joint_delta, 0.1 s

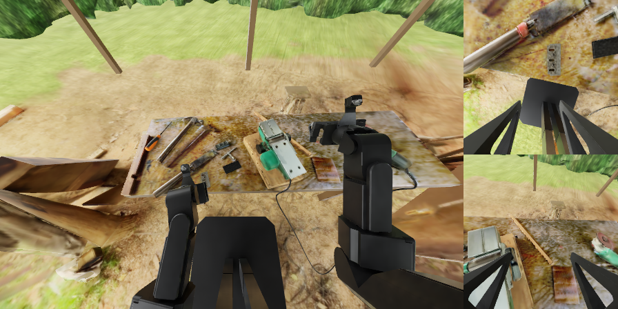R joints -1 16 -8 -119 -11 1 64, 534 -306 261, 85 -9 -53, -3 -99 11, 99. L joints -22 5 -9 121 -12 18 -83, 337 171 91, 29 8 -95, 24 -97 -1, 62. Torso joints 14. Base. Camera 218 25 610, 50 0 -87, 0 -100 0

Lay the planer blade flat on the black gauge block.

L500500500500500500500501 B509499500
